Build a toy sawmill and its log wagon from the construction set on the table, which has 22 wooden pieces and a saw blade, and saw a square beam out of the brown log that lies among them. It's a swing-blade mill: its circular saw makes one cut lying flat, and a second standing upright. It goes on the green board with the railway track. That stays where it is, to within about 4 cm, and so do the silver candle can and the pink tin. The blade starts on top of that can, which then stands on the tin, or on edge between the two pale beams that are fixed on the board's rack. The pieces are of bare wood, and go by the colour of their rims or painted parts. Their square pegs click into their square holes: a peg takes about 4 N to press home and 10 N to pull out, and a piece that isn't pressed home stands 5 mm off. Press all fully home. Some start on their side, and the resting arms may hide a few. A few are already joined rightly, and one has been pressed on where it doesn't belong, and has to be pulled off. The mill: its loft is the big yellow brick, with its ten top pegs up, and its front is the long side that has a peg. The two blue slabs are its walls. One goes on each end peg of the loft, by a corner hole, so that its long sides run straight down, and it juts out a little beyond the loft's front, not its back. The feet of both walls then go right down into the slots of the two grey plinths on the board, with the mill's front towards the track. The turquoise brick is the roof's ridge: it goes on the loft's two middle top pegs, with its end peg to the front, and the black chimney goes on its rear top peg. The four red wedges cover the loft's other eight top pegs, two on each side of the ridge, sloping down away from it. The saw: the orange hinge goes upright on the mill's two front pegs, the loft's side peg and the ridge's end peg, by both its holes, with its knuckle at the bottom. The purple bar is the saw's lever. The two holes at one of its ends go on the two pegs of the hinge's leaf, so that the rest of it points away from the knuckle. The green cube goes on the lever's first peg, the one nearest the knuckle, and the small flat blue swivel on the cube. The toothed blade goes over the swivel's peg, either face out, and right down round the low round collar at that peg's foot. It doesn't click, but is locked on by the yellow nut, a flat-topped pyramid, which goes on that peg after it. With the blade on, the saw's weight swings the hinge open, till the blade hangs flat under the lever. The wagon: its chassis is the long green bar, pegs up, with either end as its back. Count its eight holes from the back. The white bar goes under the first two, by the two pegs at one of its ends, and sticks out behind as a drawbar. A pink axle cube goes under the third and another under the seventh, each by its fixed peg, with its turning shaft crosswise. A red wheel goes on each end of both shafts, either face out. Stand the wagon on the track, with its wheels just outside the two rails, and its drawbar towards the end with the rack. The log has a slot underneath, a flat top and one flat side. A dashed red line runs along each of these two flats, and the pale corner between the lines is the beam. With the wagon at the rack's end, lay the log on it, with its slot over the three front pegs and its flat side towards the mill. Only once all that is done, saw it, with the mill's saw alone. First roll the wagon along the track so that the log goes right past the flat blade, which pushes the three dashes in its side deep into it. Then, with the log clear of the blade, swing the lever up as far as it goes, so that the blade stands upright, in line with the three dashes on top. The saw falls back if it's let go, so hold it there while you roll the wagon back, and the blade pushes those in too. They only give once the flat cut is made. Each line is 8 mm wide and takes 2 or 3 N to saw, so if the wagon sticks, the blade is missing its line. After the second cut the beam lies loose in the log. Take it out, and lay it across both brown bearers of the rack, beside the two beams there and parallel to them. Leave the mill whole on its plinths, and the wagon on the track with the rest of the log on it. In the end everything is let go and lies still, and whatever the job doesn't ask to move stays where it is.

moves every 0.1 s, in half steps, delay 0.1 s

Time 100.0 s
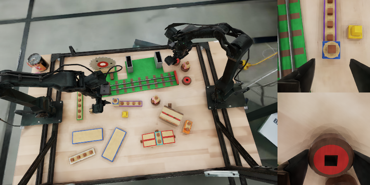C569 R553715387500600498580501561051 L460696320548588499499500400044

R528370485500516500490
R552390465502526500490
R572424445500534500490
R559496456498528500490
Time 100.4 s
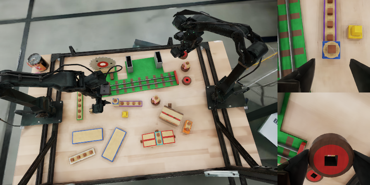C569 R561693382499600499587501550051 L460696320548588499499500400044

R535546473498518500490
R513544487
R504514496
hold
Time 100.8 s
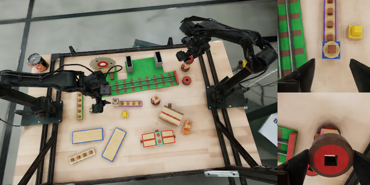C569 R567697377499600499592501540051 L460696320548588499499500400044

hold
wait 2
R500514500
R500524500502502500490
R502524500
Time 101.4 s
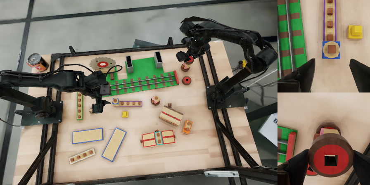C569 R567699377499600499592501540051 L460696320548588499499500400044

R500518500
R500518500
R502514500
R502512500
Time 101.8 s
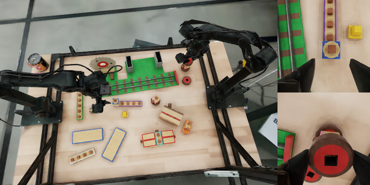C569 R567702377499600499592501539051 L460696320548588499499500400044

R502510498
R502510498
R502510496498500500490
R502512496
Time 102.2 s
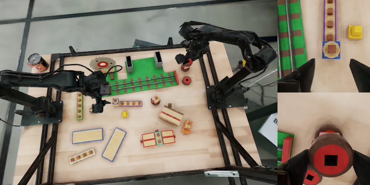C569 R567704377499600500592501539051 L460696320548588499499500400044

R502512496
R502506496
R502506496
R502506496
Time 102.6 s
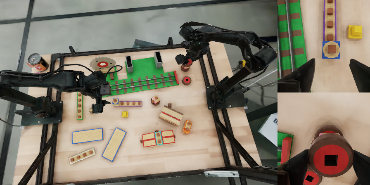C569 R567705377498600500592502539051 L460696320548588499499500400044

R502506496
R502506496
R502506496
R504506496
R504506496
R502506496
R502506496
R502506496
R502506496
R502506496
R502506496
R504506496
R504506496
R502502498
R500496500
R500496500498500500515
R500498500500500500515
R500500500500500500514
hold
